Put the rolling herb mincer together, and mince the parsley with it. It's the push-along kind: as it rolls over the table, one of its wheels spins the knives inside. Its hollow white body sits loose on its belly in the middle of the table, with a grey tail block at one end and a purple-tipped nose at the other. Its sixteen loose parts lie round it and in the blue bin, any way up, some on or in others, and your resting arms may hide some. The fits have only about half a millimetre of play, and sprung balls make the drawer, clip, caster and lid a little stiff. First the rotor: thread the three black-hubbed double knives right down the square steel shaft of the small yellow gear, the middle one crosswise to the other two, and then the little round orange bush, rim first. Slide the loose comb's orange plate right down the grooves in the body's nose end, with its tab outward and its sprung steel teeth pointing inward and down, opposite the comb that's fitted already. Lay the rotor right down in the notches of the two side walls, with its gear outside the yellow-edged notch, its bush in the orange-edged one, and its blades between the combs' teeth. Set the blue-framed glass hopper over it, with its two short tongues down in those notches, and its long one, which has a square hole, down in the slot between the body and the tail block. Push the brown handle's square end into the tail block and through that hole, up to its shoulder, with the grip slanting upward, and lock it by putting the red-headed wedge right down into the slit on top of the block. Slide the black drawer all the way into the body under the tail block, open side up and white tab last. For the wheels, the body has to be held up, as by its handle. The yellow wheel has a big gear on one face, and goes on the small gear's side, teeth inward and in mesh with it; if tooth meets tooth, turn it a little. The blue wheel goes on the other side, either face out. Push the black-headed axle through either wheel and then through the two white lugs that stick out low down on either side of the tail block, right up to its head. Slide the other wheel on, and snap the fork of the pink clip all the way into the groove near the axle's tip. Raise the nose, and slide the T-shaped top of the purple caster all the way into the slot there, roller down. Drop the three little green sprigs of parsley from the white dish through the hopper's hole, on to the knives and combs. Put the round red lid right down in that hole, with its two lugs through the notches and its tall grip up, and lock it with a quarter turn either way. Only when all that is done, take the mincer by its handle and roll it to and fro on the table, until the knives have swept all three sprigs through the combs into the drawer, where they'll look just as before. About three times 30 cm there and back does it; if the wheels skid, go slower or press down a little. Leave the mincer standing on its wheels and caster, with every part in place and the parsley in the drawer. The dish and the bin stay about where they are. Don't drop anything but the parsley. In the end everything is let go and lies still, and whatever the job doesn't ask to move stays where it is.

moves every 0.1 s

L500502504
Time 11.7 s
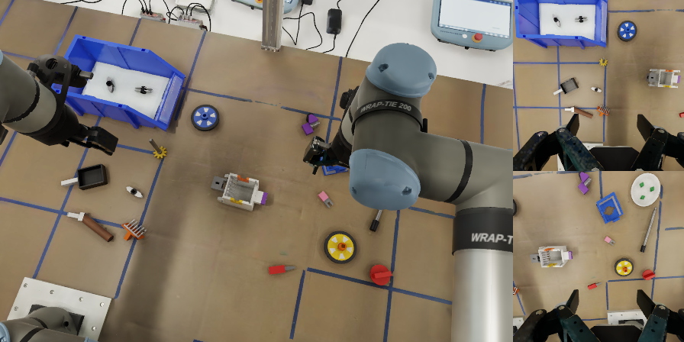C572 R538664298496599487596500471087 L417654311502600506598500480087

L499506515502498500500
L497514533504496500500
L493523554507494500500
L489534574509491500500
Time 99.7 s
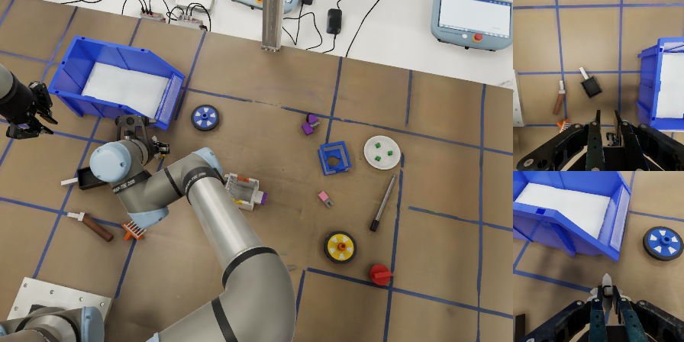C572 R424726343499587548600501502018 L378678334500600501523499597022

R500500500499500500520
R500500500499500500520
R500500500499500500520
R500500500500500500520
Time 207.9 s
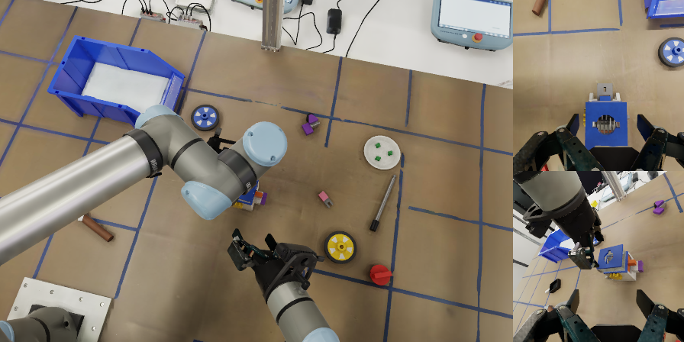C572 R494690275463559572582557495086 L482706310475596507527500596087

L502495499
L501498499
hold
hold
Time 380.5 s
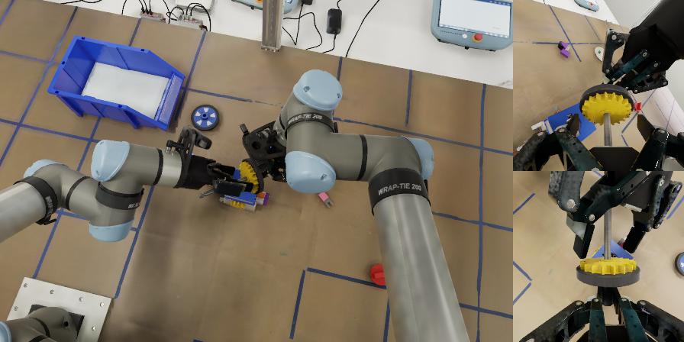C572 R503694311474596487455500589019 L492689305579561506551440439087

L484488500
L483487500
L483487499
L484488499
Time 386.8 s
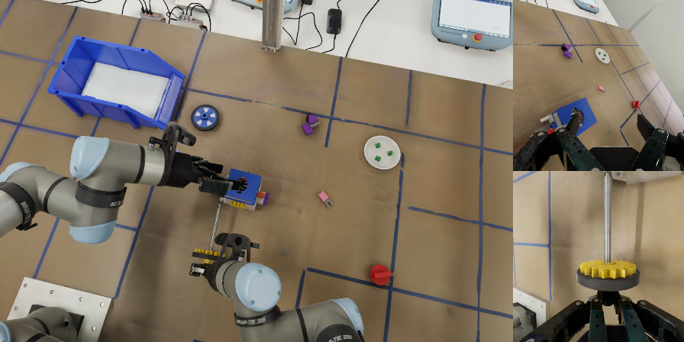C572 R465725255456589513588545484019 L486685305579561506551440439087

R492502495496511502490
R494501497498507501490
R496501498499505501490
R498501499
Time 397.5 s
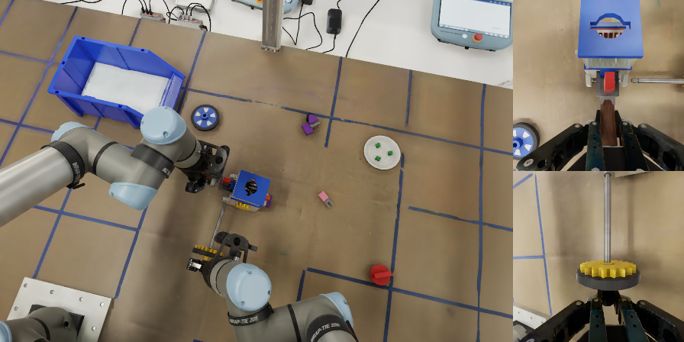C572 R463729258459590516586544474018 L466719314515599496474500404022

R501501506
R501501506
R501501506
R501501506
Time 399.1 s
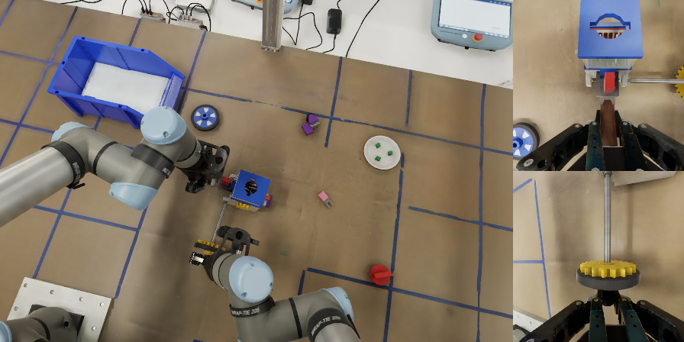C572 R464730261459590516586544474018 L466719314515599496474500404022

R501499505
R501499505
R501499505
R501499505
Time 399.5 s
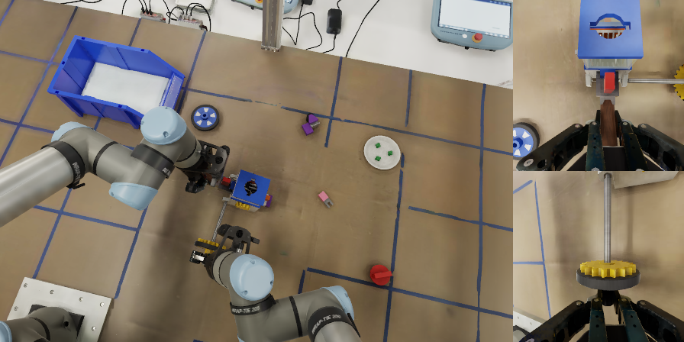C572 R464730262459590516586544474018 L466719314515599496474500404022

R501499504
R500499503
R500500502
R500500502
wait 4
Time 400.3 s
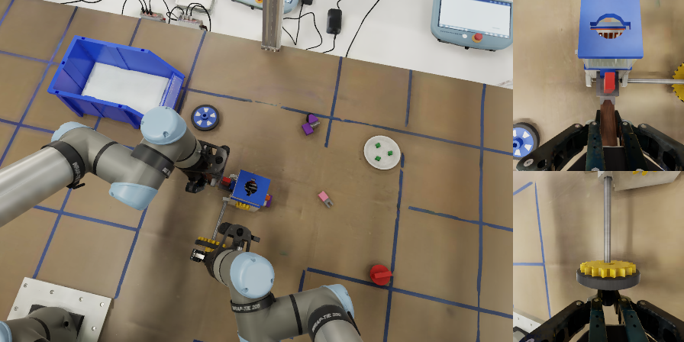C572 R465730263459590516586544474018 L466719315515599496474500404022

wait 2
R501500504
R503500508
R504500512
R505500515
R506501516500500499490
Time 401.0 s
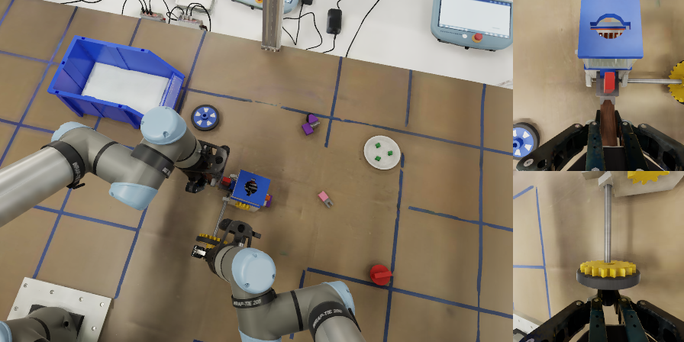C572 R465730266459590516586544474018 L466719315515599496474500404022

R506501517
R506501517
R506501518
R506501518
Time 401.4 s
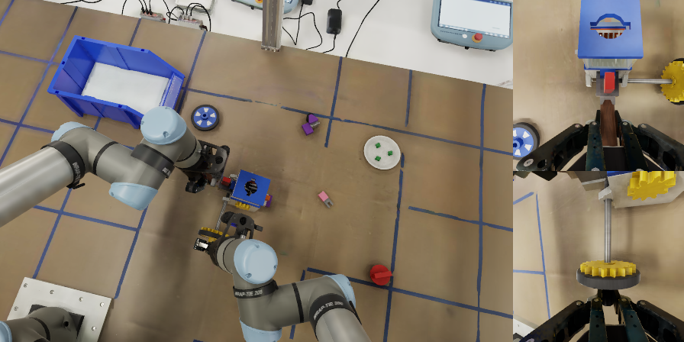C572 R467730270460590516586543474018 L466719315515599496474500404022

R506502518500499499490
R506502517
R506502516
R505501513
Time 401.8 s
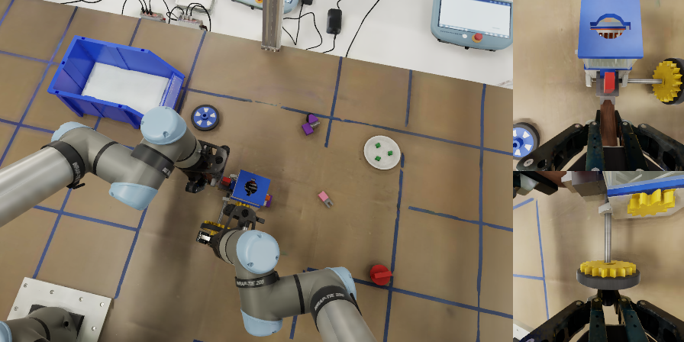C572 R468730274460590516587543475018 L466719315515599496474500404022

R504501510
R503501508
R503501507
R503501507
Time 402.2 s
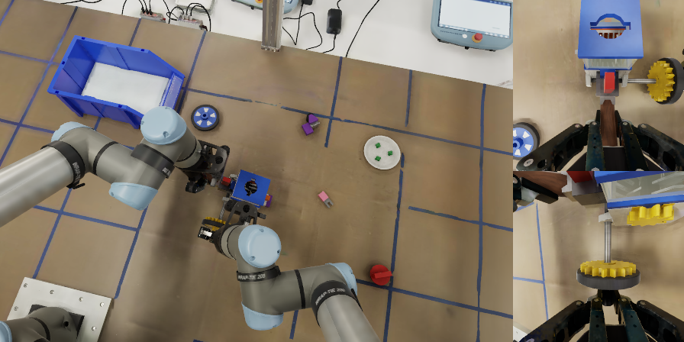C572 R469730277460590516587543475018 L466719315515599496474500404022

R503500507
R503500507
R501500503
R500501499
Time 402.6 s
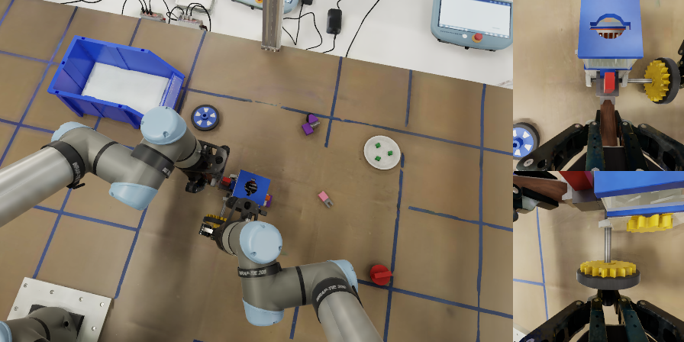C572 R469730278460590516587543475018 L466719315515599496474500404022

R499501496
R498501494
R498501492
R498501492
R498500492
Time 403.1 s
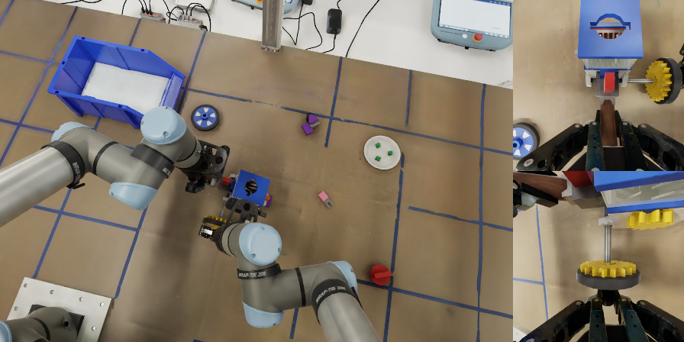C572 R469730277460590516587543475018 L466719314515599496474500404022

R498500493
R498500493
R499501493
R499501494
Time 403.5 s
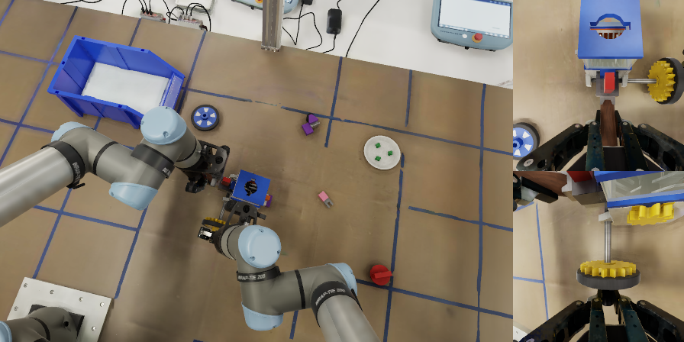C572 R469730276460590516587543475018 L466719314515599496474500404022

R499501494
R499501494
R499500494
R499500496
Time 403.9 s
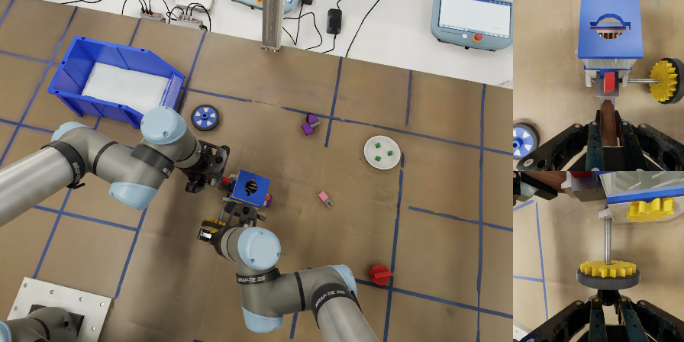C572 R469730275460590516587543475018 L466719314515599496474500404022

R500500498
hold
R500501500
R501501501
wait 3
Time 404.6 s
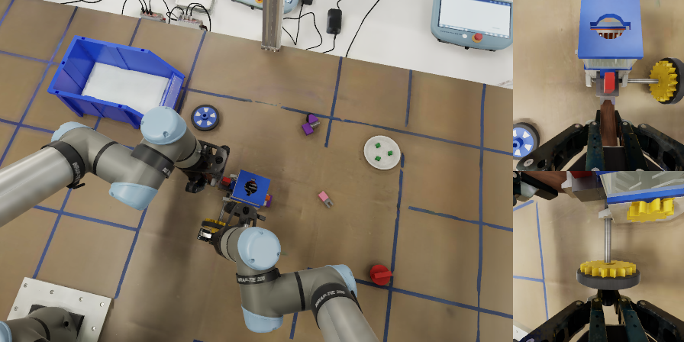C572 R469730275460590516587543475018 L466719315515599496474500404022

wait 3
R500500501
R501500502500500499490
R501500503
R501500505
R501500505
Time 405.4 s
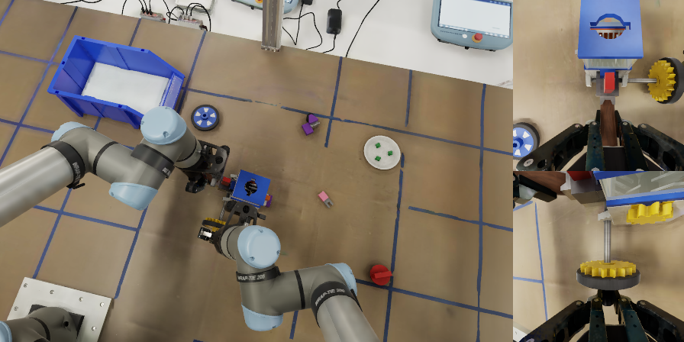C572 R469730276461591516587542475018 L466719315515599496474500404022

R501500506
R501500506
R502500506
R503499509
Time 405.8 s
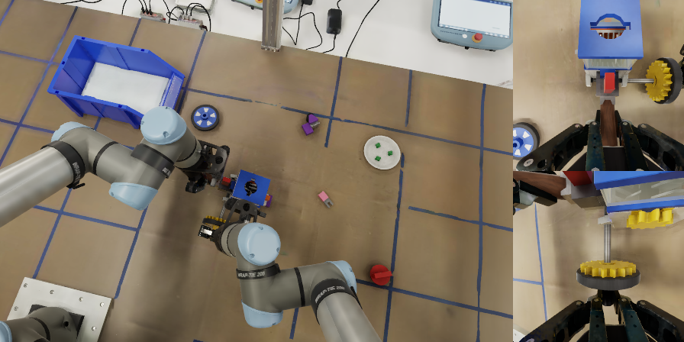C572 R469731277461591516587542475018 L466719315515599496474500404022

R503499512
R503499511
R503499512
R503499512
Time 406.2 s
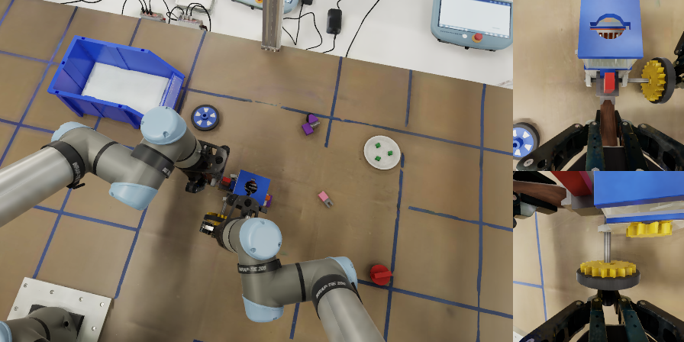C572 R470731280461591516587542475018 L466719315515599496474500404022

R503500512
R503500512
R503500511
R503499510
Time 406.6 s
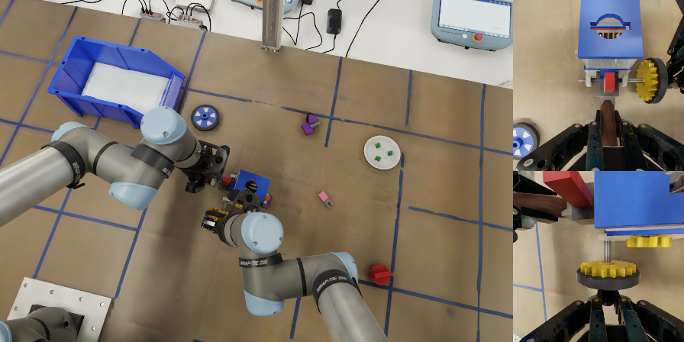C572 R471731283461591516587542475018 L466719315515599496474500404022

R502499509
R502499507
R502499507
R501500506
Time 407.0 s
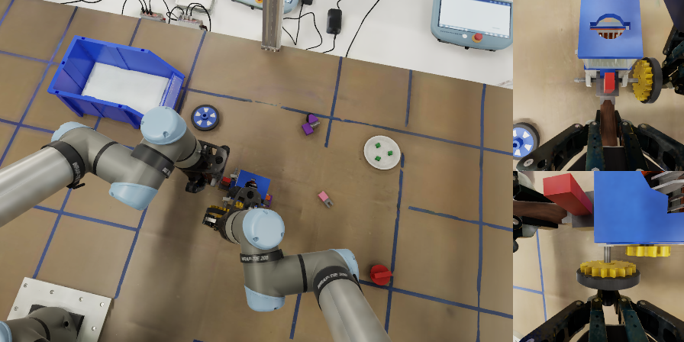C572 R472731284461591516587542475018 L466719315515599496474500404022

R501500506
R501500506
R501500506
R501499505
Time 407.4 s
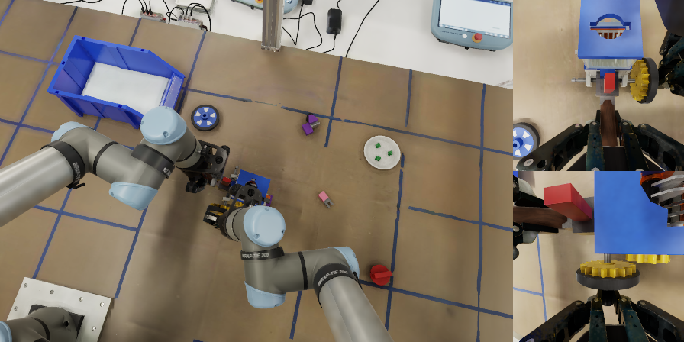C572 R472731286461591516587542475018 L466719315515599496474500404022

R501499505
R501499504
R501499504
R501499503
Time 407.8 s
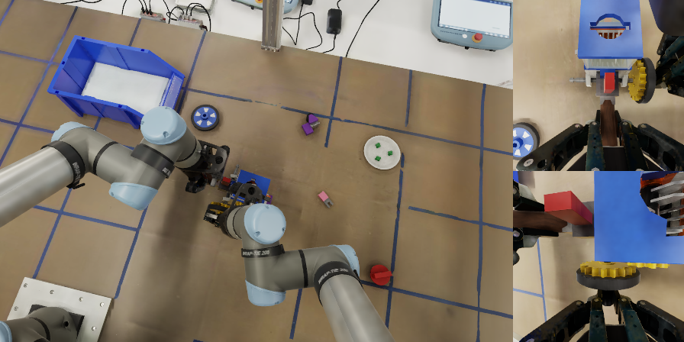C572 R472731287461591516587542475018 L466719315515599496474500404022

R501500503
R500500503
R500500504
R501500504
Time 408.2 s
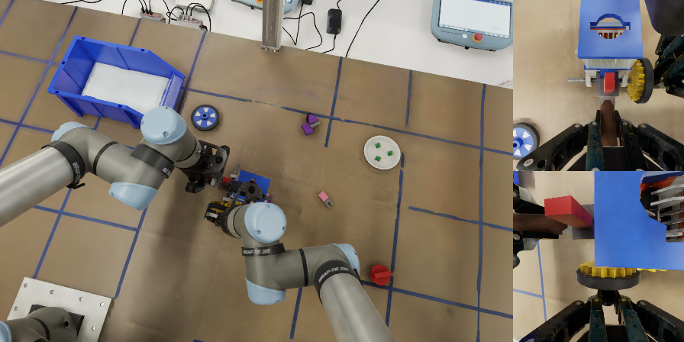C572 R472731288461591516587542475018 L466719315515599496474500404022

R501499504
R501499504
R501499503
R501499503
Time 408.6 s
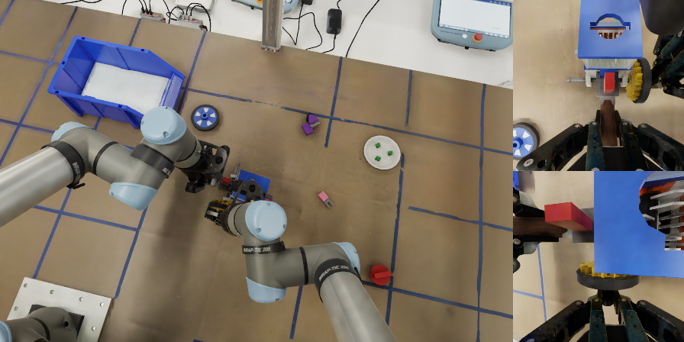C572 R473731288461591516587542475018 L466719315515599496474500404022

R500500503
R500500502
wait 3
R500499501
R500499502
R501499502
R501499503
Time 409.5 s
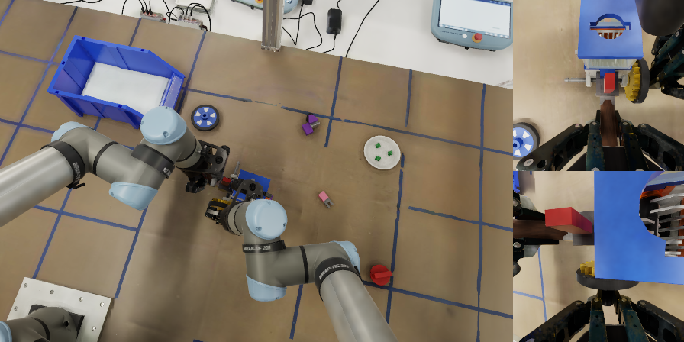C572 R473731289461591516587542475018 L466719314515599496474500404022

R501499503
R501499503
R501500502
hold
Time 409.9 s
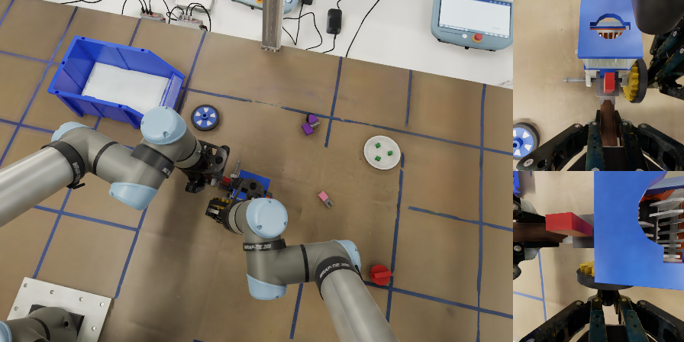C572 R473730290461591516587542475018 L466719314515599496474500404022

hold
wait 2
R500500500500500500520
R500500500500500500520
R500500500500500500520
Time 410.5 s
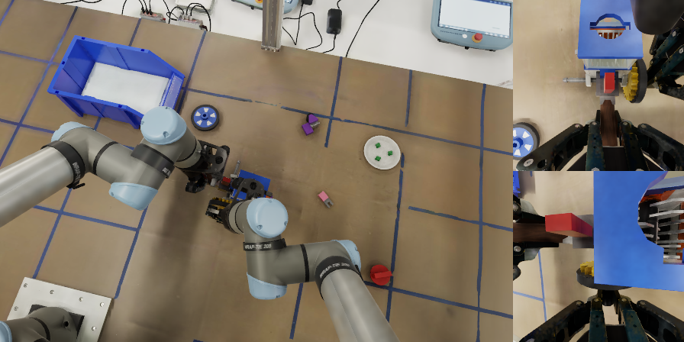C572 R473730290461591516587542475022 L466719314515599496474500404022

R500500500500500500520
R500500500500500500513
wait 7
R502494499
R504489498
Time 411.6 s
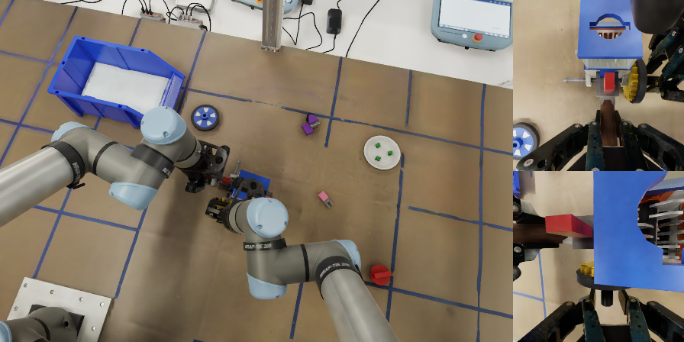C572 R473730290461591516587542475038 L466719314515599496474500404022

R506486497
R507482497
R508481496
R508482496
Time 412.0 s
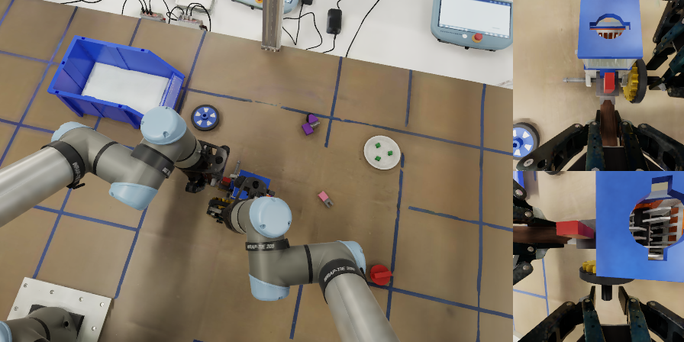C572 R475726290461591516587542475038 L466719314515599496474500404022

R508481496
R508480495
R508482496
R506486497
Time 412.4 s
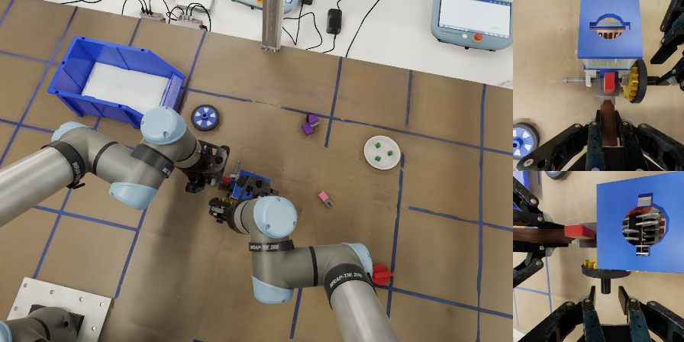C572 R477722289461591516587542475038 L466719314515599496474500404022

R504491498
R502495498
R501497499
hold
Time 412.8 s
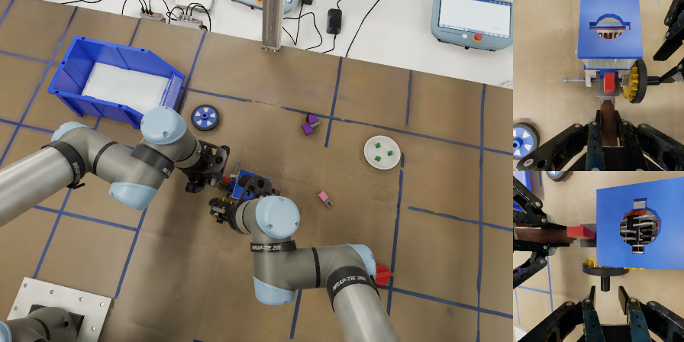C572 R478720288461591516587542475038 L466719314515599496474500404022

hold
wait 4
R504498500
R514490503
R530477505
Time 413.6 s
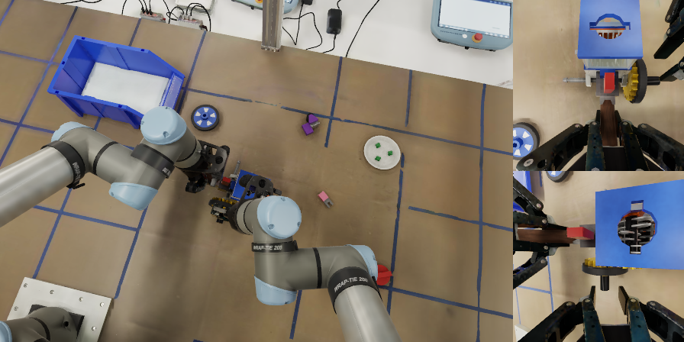C572 R479719288461591516587542475038 L466719314515599496474500404022

R548462505499500499500
R564448504
R576436498
R582429490
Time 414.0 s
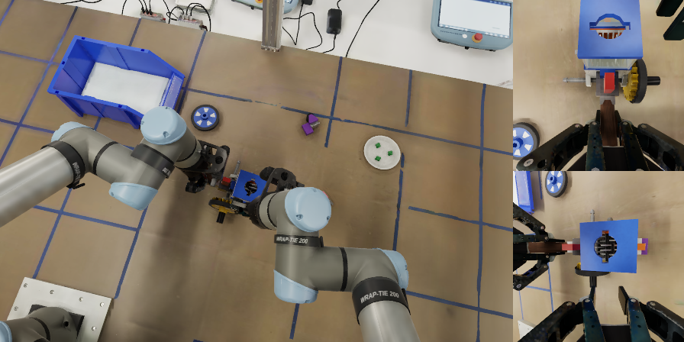C572 R493709289462591515588541475038 L466719314515599496474500404022

R582426481
R576428474
R566433470
R552443470
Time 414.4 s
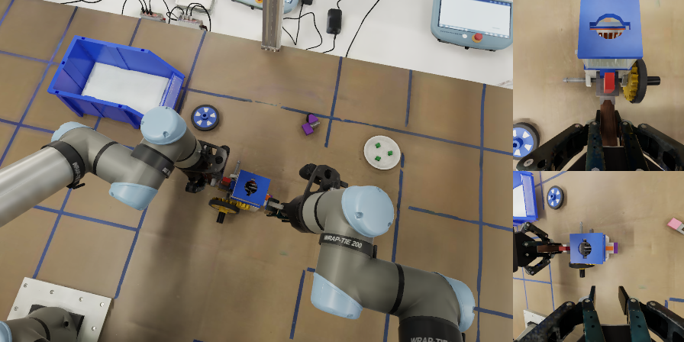C572 R511692284462591515588541475038 L466719314515599496474500404022

R537457475501500501500
R523472483
R513483490
R507491495
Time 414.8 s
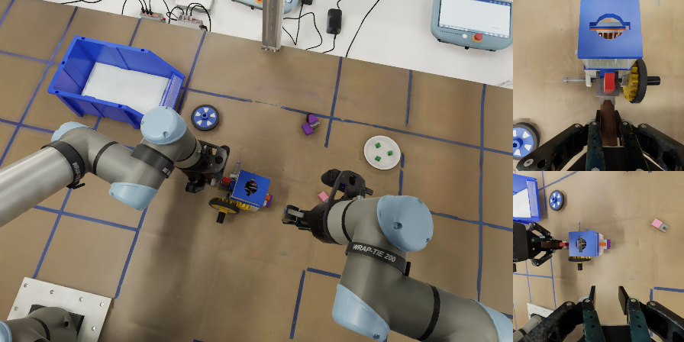C572 R518684279461591516587542475038 L466719314515599496474500404022

R504495498
R502497499
R501498500
hold
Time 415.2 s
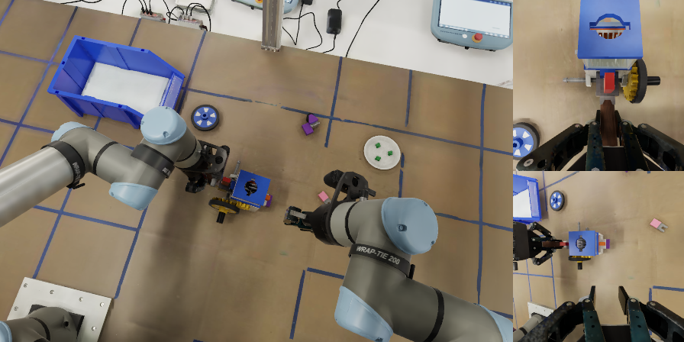C572 R519683278461591516587542475038 L466719314515599496474500404022

hold
R500498504
R499495511498502501500
R498491524496504503500
R496486539493507506500
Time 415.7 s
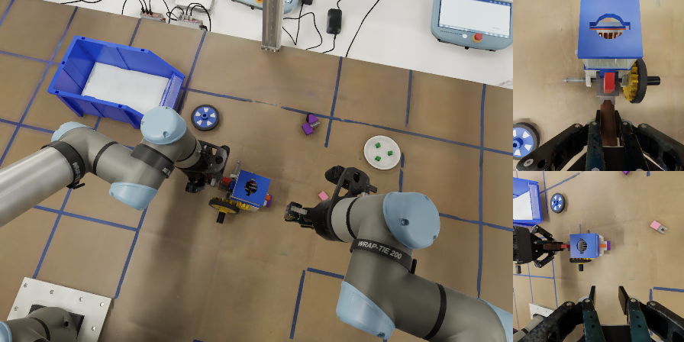C572 R519681281460591515586542473038 L466719314515599496474500404022

R493482556490510508500
R490481572487513510500
R486482588484516511500
R481488601481518512500
